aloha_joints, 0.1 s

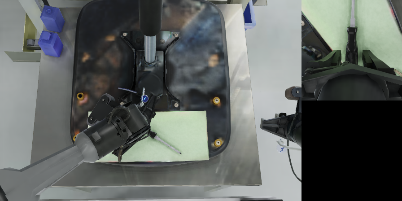R joints -7 55 -42 2 54 -2, 225 -322 127, 48 -6 -88, 12 99 1, 23. L joints -55 96 -73 10 64 -115, 228 32 83, 21 -4 -98, -81 54 -20, 37. Camera 27 3 919, 30 0 -95, -2 -100 0
[-0.952, 1.668, -1.279, 0.168, 1.120, -2.002, 0.43, -0.123, 0.956, -0.741, 0.034, 0.939, -0.037, 0.27]

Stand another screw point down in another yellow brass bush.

[-0.951, 1.648, -1.335, 0.161, 1.182, -1.989, 0.44, -0.123, 0.956, -0.741, 0.034, 0.939, -0.037, 0.28]
